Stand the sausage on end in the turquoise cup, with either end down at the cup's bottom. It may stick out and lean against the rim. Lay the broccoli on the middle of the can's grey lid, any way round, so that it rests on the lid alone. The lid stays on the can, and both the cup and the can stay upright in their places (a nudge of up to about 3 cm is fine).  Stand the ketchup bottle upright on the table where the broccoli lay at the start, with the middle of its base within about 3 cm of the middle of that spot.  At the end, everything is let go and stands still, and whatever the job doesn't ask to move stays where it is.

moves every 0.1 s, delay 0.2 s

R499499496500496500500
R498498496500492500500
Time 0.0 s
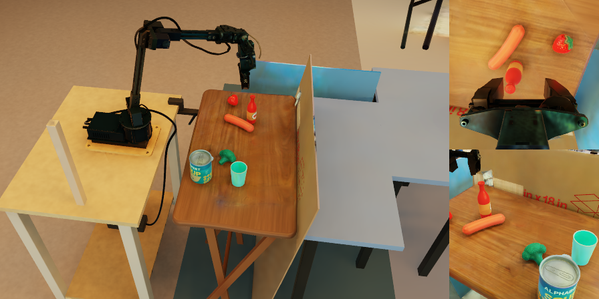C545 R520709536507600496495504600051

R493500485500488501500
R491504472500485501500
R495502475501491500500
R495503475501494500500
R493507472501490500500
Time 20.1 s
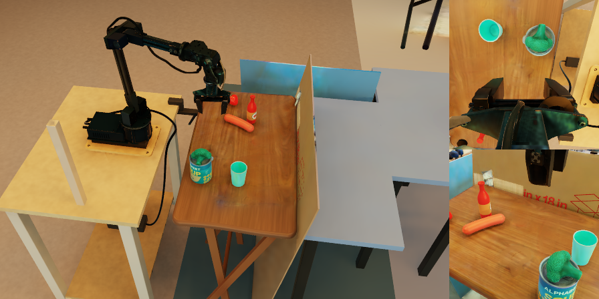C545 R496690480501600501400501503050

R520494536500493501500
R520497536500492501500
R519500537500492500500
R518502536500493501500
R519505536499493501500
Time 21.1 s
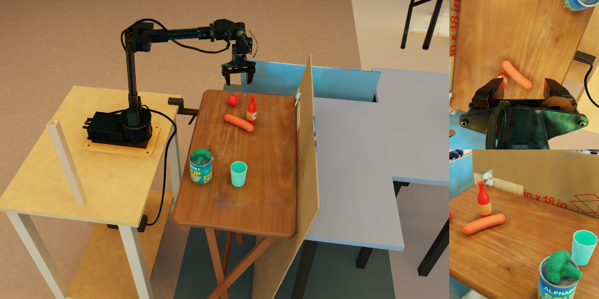C545 R515690511501600501402501482050

R515520530499493500500
R514525529499493500500
R512526527499493501500
R509525521500494500500
R506523515500495500500
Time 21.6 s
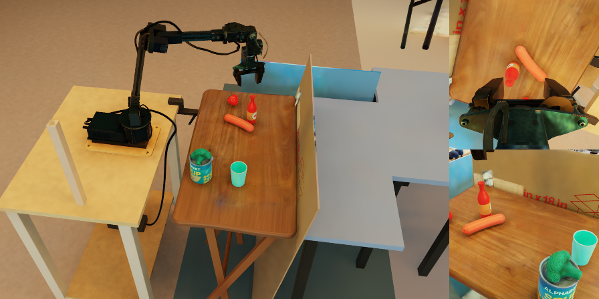C545 R522701524500600501404500472050

R503519511500496500500
R502516509499496501500
R501513508499496501500
R501509507500497500500
R499508505500497500500
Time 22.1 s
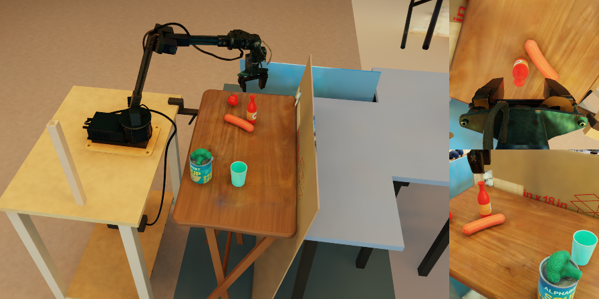C545 R525709528502600501405502469050

R499507503500497500500
R499508503500497501500
R499508504500497501500
R500508504500497500500
R500506504
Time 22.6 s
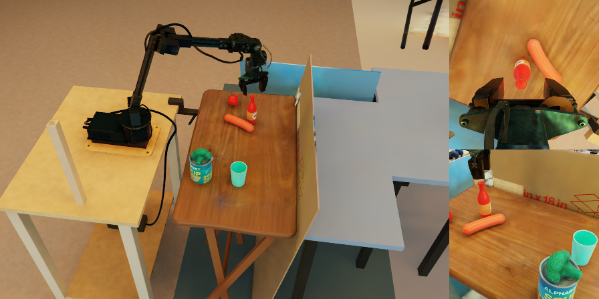C545 R526713528502600501406502466050

R499503503
R498502503
R499501503
R499500504
R499499503
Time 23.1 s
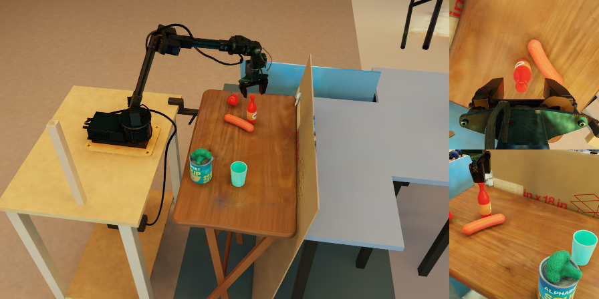C545 R526715528502600501406502466050

R499500503
R500500503
hold
hold
hold
hold
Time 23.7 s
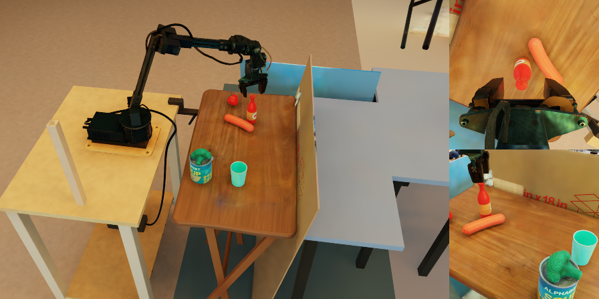C545 R526715529502600501407502464050

R500507500
R500513500
R499519499
R499520500
R499514500
R499510500
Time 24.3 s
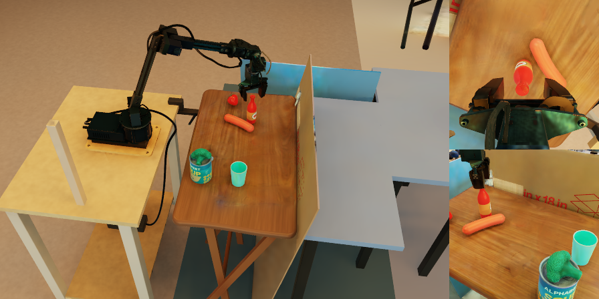C545 R526721529503600501407503464050

R500505500500499500460
R500502499500500501460
R500501500500500500465
R500501499499500500484
R500500500500500500487
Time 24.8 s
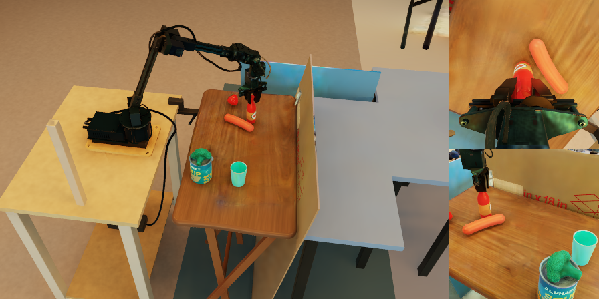C545 R526723529502600501407502463015

R500501500500500500487
R500500499500500500487
R500493499
R500486500
R501476499
R501467500
R502475500
R502487501
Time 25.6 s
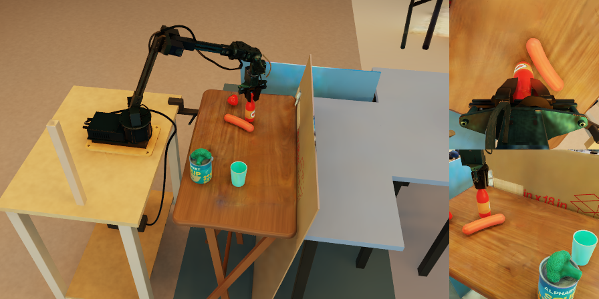C545 R525718529499600500407499463014

R500495500
R500495500
R500495500
R500495500
R500496500
R500497500
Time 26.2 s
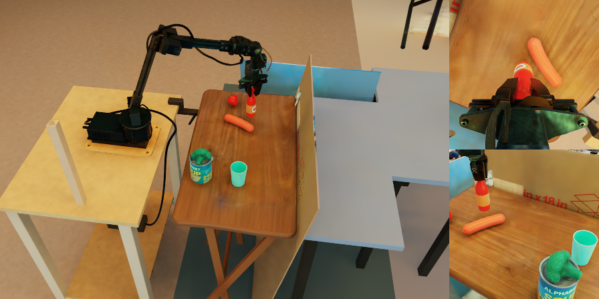C545 R525715529500600501407501463014

hold
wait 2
R497494493
R493489486
R489489476
R485493468
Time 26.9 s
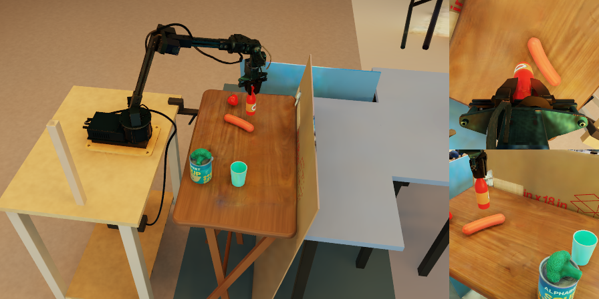C545 R525712529502600501408503461014

R486494462500503500490
R486497461500504500490
R485501462500503500490
R485502461
R485504461500503499490
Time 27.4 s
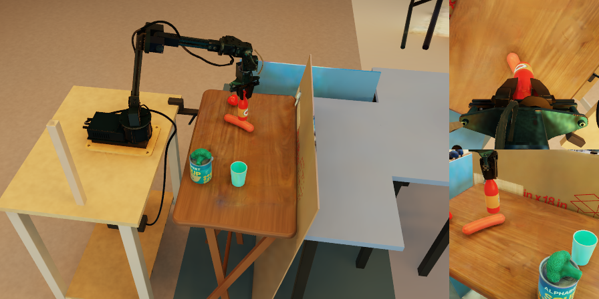C545 R517709514500600500409501459014

R485507461499504499490
R486509465499504500490
R486511467
R486513468
R489511475500503500490
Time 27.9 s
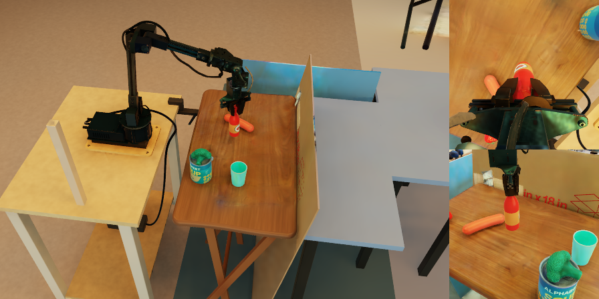C545 R510712498501600500409501459014

R491512480
R492513482
R492512484
R495509489
R496509492
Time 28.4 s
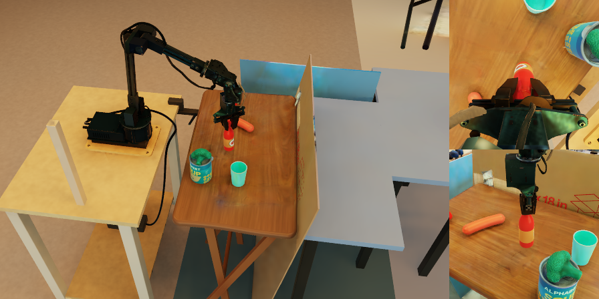C545 R506717489502600499408501460014

R497510493
R496511493
R497511494
R496510495
R497510496
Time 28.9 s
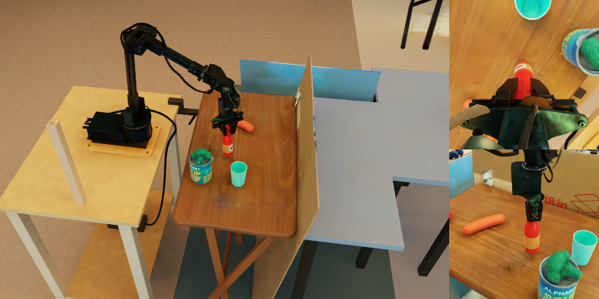C545 R506719487503600499408502461014

R497512497
R497511497
R498507498501501501522
R498505497501501501522
R498504498500501501517
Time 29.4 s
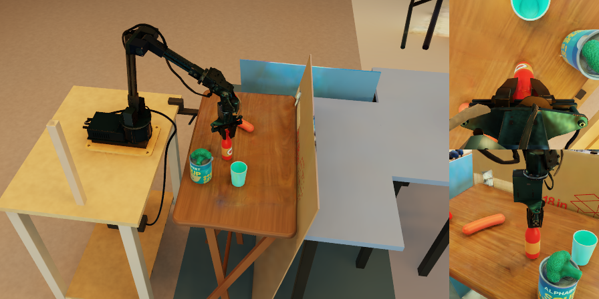C545 R505722486503600499408502461019

R498504498
R498505499
R499503498
R499502499
hold
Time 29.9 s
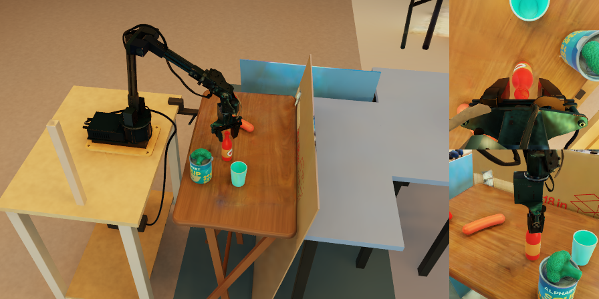C545 R505723486502600499408501461035

hold
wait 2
R500487500500499500516
R500475501500498500516
R504466508500494499508
R511460515500490497500
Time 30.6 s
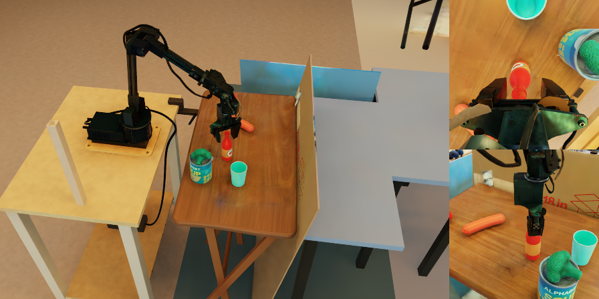C545 R504722486500600500408500461046

R514474526500489498500
R517488535500489498500
R515495537500489499500
R515502537500490500500
R514510536500491501500
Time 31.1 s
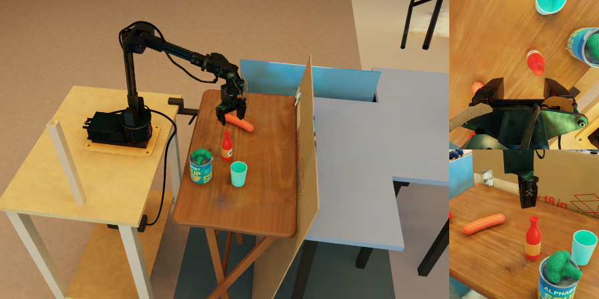C545 R509711493502600500414502450050

R515513537500491500500
R510507526500494500500
R509511524500494500500
R512518526500494499500
R512523530500492500500
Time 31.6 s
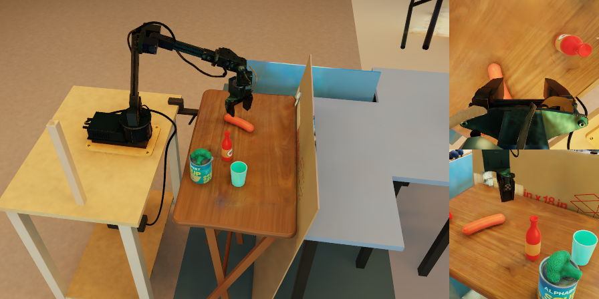C545 R515716508501600501420501439050

R507514521500494500500
R505515516500495500500
R506517513500495499500
R504519512500495500500
R503517511500496501500
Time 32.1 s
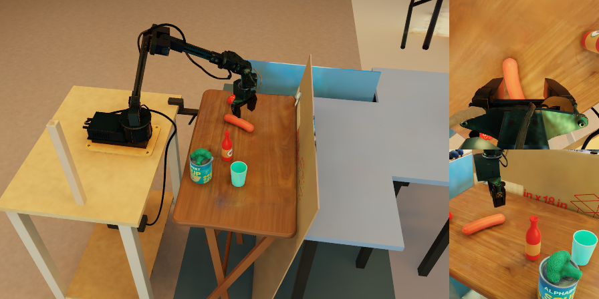C545 R519725516502600501426502433050

R503513510500496500500
R502509507500497500500
R501506506500497500500
R501506504500497500500
R501506504500497500500
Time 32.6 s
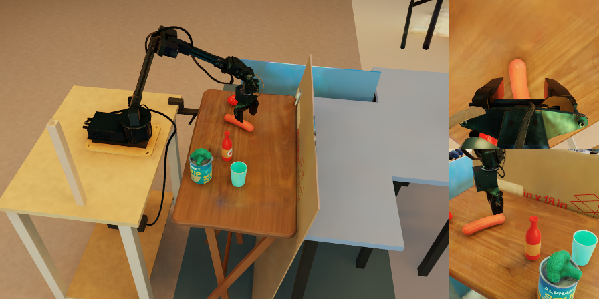C545 R521731519502600501428502431050

R500507504500497500500
R500507504500496500500
R500507504500497500500
R499504504
R499501503
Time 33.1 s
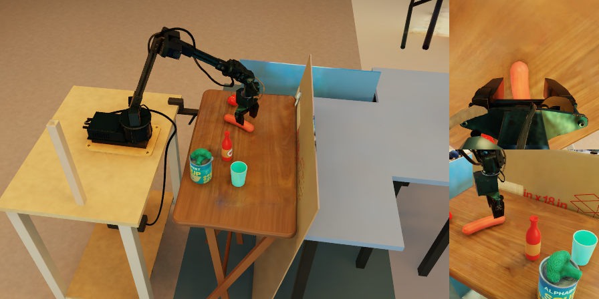C545 R521734519502600501430502429050

R500500503
R500499503
R500499503
R499500503
R500499503
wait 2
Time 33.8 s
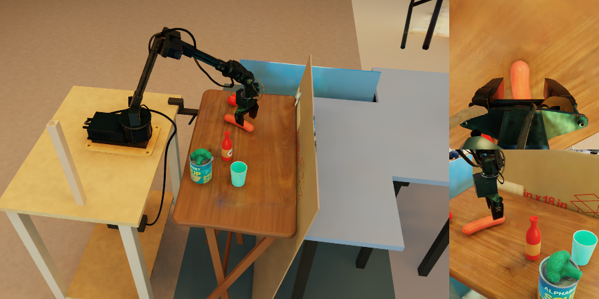C545 R521735519502600501430502428050

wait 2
R500506500
R500513500
R499519500
R498520500
R499515500
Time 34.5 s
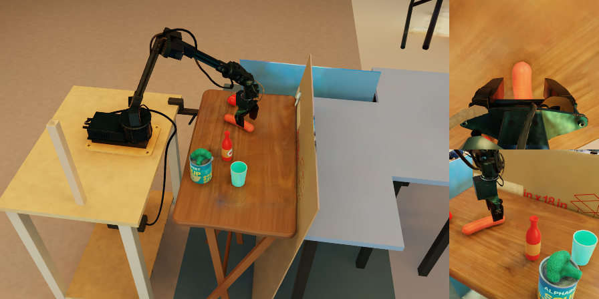C545 R521738520503600501431503428050

R499511499
R500506499500500500460
R499503499500500500460
R499501499500501501465
R499501500500501501476
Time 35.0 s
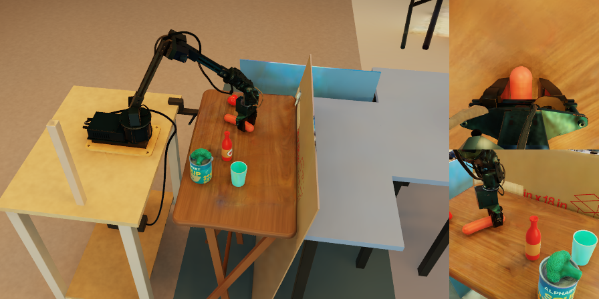C545 R521743520503600501431502428025

R499501499500500501476
R500501500500500500477
R500495499
R500490499
R500478500
R501467500
R503464500
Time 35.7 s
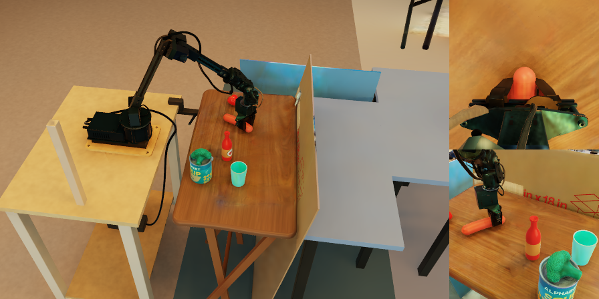C545 R520742520500600500431500427024

R505465500
R503477501
R503489501
R502496500
R502496500
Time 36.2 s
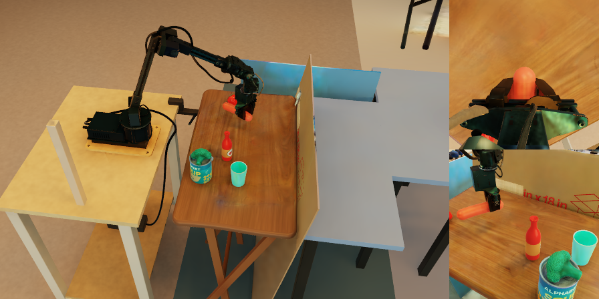C545 R520731520501600501431501428024

R501496501
R502496500
R501496500
R501497500
hold
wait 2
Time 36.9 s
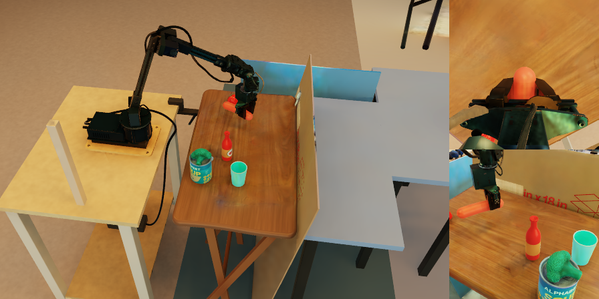C545 R520730520502600501431502428024

hold
R500495499496503499490
R500489497493505498490
R500480493489507496490
R500474489485509495490
R499471486485509495490
R499471484485509495490
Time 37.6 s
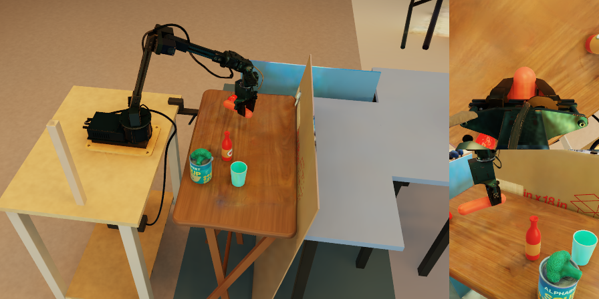C545 R520725517503599488425494434024

R498471481485510494490
R498473479485510494490
R498475478485510495490
R498477477485510495490
R498479475485510495490
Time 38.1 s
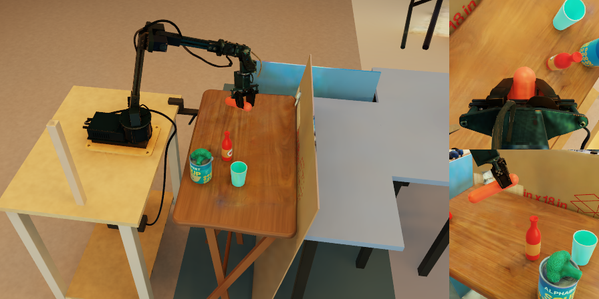C545 R519711507506591459414484451024

R498480474484510494490
R498483473484511494490
R497485472485511495490
R497487471485511495490
R496490469485512495490
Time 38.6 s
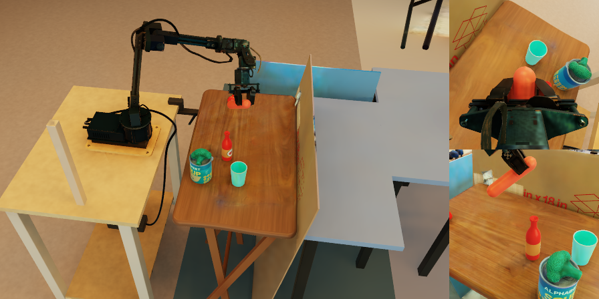C545 R518701496505575434407480470024

R496493469485512495490
R495496469484512496490
R495500470484512497490
R495505470484512498490
R495508471484512498490
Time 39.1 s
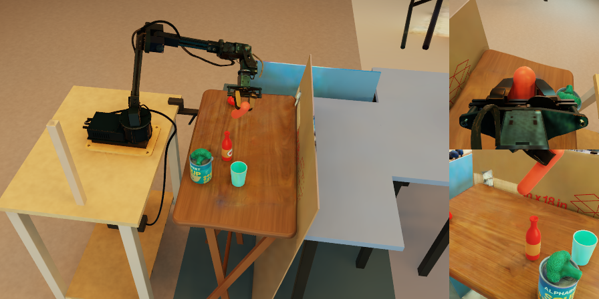C545 R517694482497551414401488496024

R494510471485512498490
R494513472485512498490
R495514473484512498490
R495517476485511499490
R496517481487509499490
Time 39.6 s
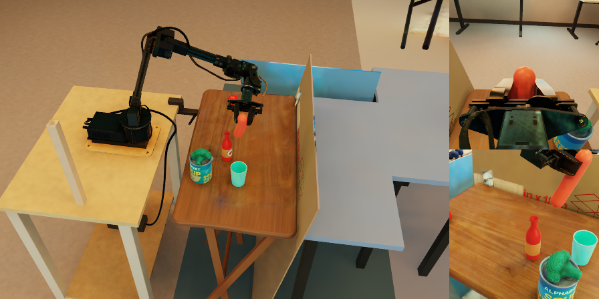C545 R516697469482526405402499518024

R496515485490508500490
R497513488492507500490
R497512490493506499490
R498510491494505499490
R498510492494504500490
